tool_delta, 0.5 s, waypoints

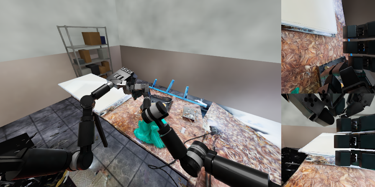R -75 363 603, -98 16 8, -16 -67 -73, 3, tips -113 -73 124, -87 -84 115, -62 -98 115, -39 -115 107. L -67 364 594, 12 97 22, 0 -23 97, 28, tips -112 67 130, -106 107 117, -77 120 120, -53 137 115. Base. Camera 600, 0 55 83, 100 0 0

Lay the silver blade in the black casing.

R500500500500500500510t500501501i495493506m493491506r494491506 L501500501500500500499t500501499i500500500m500500500r500500500 B500500500
